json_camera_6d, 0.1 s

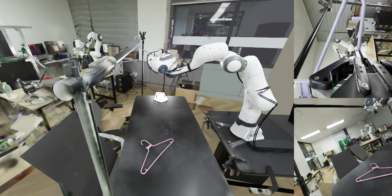R 7 -358 1127, -30 -47 83, 2 87 49, 6. Camera 817, 0 -87 -48
{"arm": {"position": [0.007, -0.358, 1.127], "rotation": [0.953, -0.169, 0.251, 0.024, 0.869, 0.495], "gripper": 0.006}}

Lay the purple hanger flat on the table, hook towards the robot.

{"arm": {"position": [0.044, -0.369, 1.131], "rotation": [0.952, -0.166, 0.258, 0.019, 0.872, 0.489], "gripper": 0.000}}
